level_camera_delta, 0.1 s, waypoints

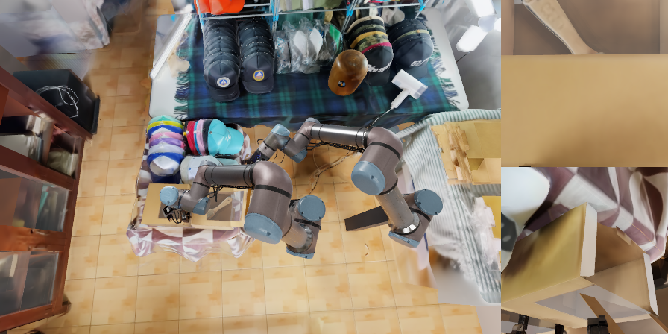R -45 1283 352, -61 50 -62, 71 -1 -70, 0. L -304 1360 225, 7 100 -1, -5 0 -100, 87. Camera 1456, 0 95 31, 100 0 0

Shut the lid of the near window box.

R487488496500500500501 L500500500500500500501
